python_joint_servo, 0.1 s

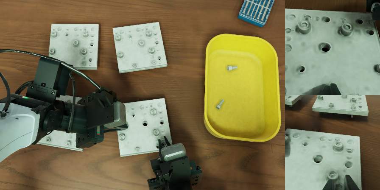R joints 64 98 7 66 44 18, 239 -53 67, 90 26 -34, 28 -96 1, 8. L joints -16 105 47 -14 52 60, 280 38 48, -1 -80 -60, -99 -6 11, 0. Camera 142 4 712, 30 -2 -95, 0 -100 2
right.servo_j([1.111, 1.711, 0.120, 1.152, 0.776, 0.308])
right.gripper.move(0.008)
left.servo_j([-0.288, 1.826, 0.827, -0.240, 0.912, 1.042])
left.gripper.move(0.000)

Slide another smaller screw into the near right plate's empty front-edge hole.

right.servo_j([1.112, 1.711, 0.123, 1.160, 0.758, 0.310])
right.gripper.move(0.002)
left.servo_j([-0.288, 1.843, 0.820, -0.242, 0.864, 1.037])
